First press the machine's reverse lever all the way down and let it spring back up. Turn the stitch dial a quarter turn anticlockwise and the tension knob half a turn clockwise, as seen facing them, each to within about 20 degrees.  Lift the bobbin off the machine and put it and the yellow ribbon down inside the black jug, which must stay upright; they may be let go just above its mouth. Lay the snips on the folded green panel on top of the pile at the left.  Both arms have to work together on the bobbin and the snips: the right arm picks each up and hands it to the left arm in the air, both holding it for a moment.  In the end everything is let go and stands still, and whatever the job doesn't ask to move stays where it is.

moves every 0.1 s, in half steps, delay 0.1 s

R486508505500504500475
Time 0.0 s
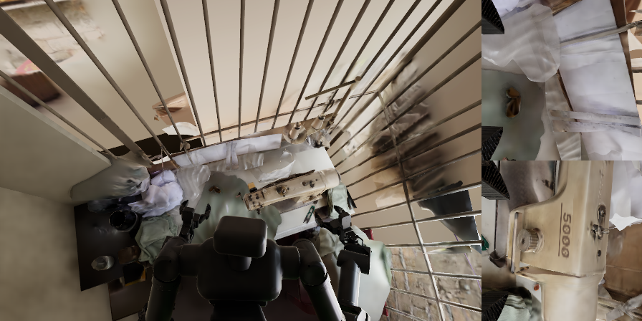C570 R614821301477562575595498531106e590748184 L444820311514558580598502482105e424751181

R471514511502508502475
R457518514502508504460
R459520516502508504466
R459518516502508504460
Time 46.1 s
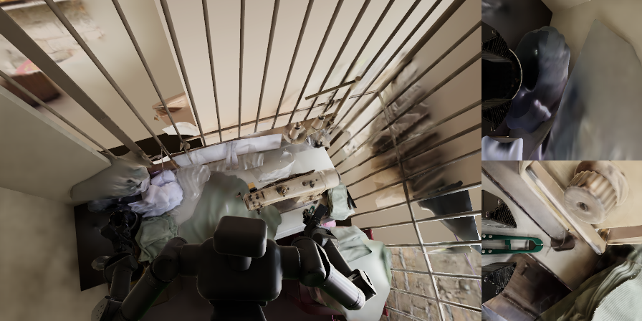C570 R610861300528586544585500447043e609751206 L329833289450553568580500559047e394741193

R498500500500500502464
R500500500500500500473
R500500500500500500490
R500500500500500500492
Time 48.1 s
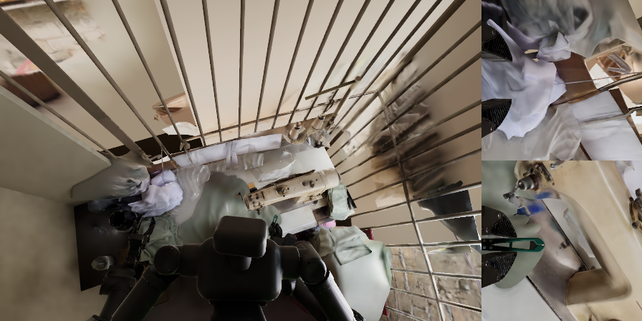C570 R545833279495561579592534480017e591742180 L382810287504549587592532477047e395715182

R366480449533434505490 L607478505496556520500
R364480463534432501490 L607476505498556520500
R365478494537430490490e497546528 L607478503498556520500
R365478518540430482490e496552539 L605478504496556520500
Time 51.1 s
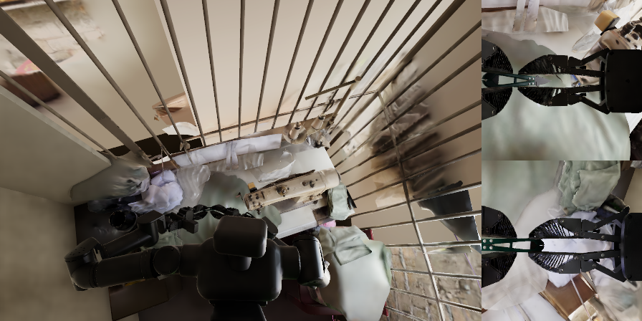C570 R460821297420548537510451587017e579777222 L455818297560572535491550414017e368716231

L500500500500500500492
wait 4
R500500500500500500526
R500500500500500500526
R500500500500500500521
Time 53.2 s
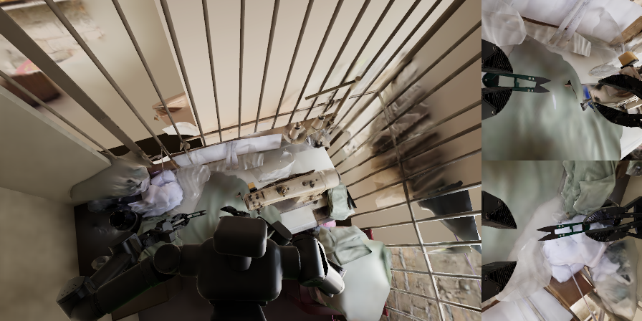C570 R475814290420548537510451586041e593769216 L428816286560561552531542415017e376712204

L372536430484430461490e530530457
L375534432486430461490e530540463
L379536432488432463490
L383538431486436463490
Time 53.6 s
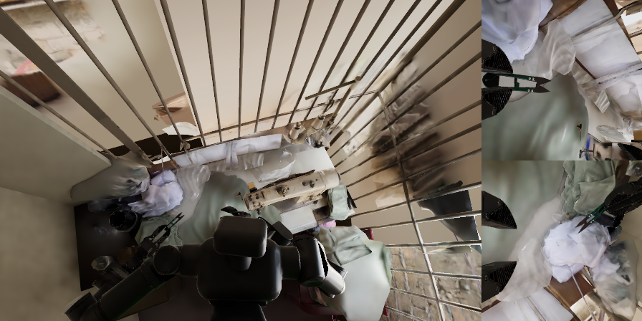C570 R475813290420548536510451587041e594768215 L404821275546553571574522436017e381716197

L410548447489454473490
L436558462494472484490
L456562482499488494490
L467564491
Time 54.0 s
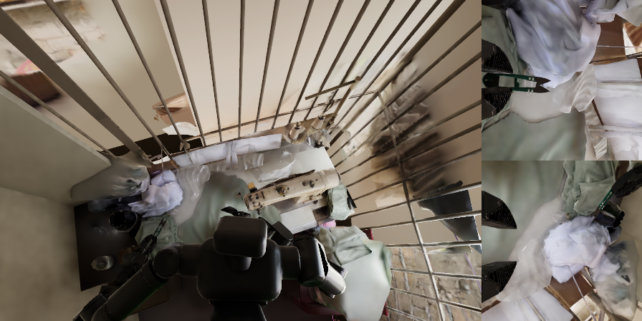C570 R475813290420548536510451587041e594768215 L384832263530551581594500465017e387728194

L480550500
L490538503
L496518504502498500526
L498504504502498500526
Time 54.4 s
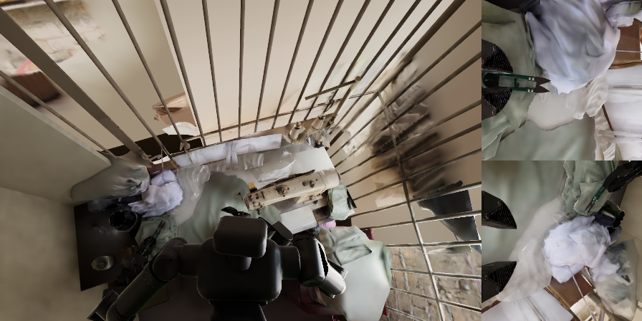C570 R475813290420548536510451587041e594768215 L380841262529551581594500466018e392741195

L500500502500500500522
L502500500500500500509
hold
hold
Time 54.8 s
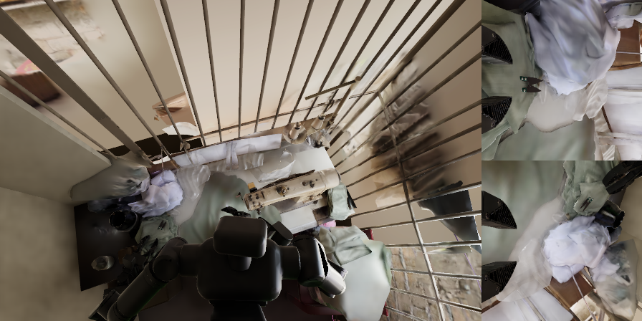C570 R475813290420548536510451587041e594768215 L380842262529550581594500467041e392741195

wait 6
L494474481
L486450463
L476422446
L478406440
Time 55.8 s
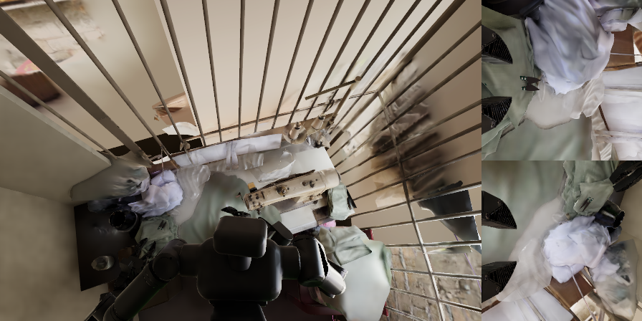C570 R475813290420548536510451587041e594768215 L379835257528550582594500467041e391735193

L480416446
L486436459
L492464481
L497488494
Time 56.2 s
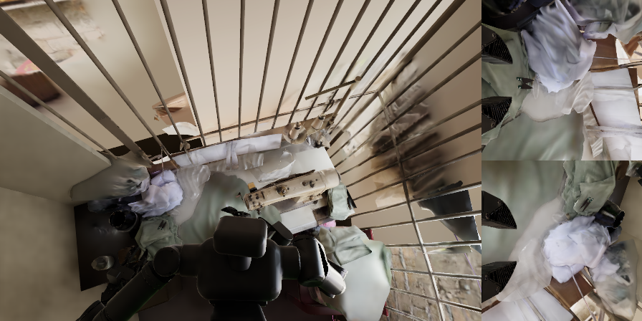C570 R475813290420548536510451587041e594768215 L375820248528551581594500467041e388722190

hold
hold
hold
hold
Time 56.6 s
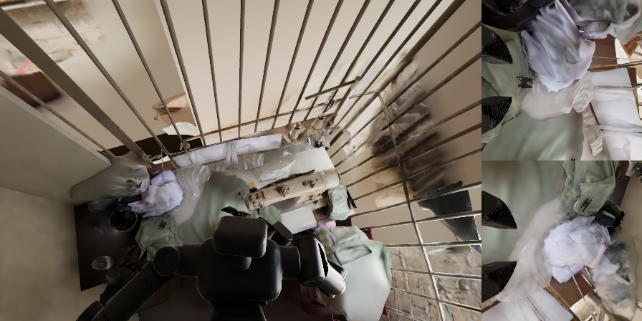C570 R475813290420548536510451587041e594768215 L375819248529551581594500467041e388720189

hold
hold
hold
hold
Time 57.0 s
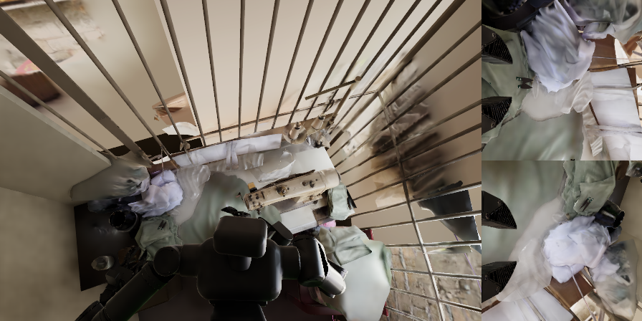C570 R475813290420548536510451587041e594768215 L375819248529551581594500467041e388720189

hold
hold
hold
hold
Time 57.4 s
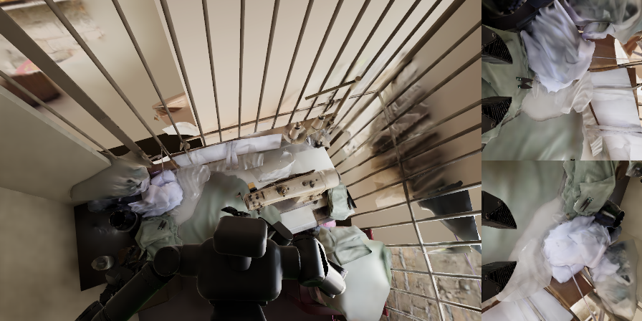C570 R475813290420548536510451587041e594768215 L375819248529551581594500467041e388720189

hold
hold
hold
hold
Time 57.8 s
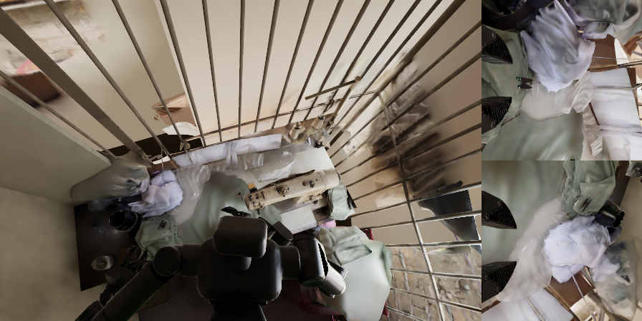C570 R475813290420548536510451587041e594768215 L375819248529551581594500467041e388720189

done
